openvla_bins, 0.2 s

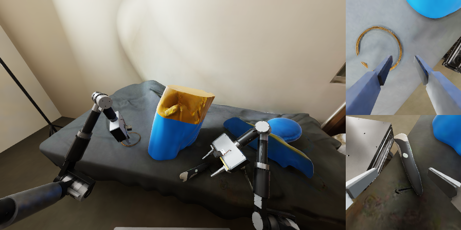R 178 249 576, -67 68 29, -23 -56 79, 82. L -261 144 688, 19 75 64, 37 54 -75, 36. Base. Camera 588, 1 -81 -58

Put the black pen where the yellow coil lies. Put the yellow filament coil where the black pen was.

128 128 128 128 128 128 255 128 128 128 128 128 128 112 135 125 129
